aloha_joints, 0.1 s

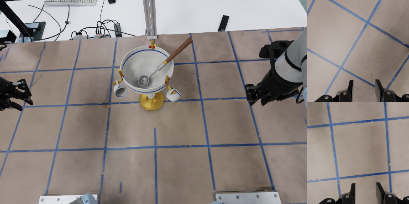R joints 75 -107 109 -94 -92 -9, 395 -353 299, 0 -4 -100, -9 -99 4, 34. L joints -63 -78 -105 -87 90 -4, 421 430 306, 0 -1 -100, 50 -86 1, 36. Camera 170 -36 814, 42 4 -91, -3 -100 -5
[-1.100, -1.361, -1.826, -1.521, 1.565, -0.067, 0.41, 1.315, -1.868, 1.896, -1.634, -1.609, -0.159, 0.39]

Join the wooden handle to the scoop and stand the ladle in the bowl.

[-1.100, -1.361, -1.826, -1.521, 1.565, -0.067, 0.41, 1.234, -1.893, 1.919, -1.611, -1.568, -0.070, 0.39]
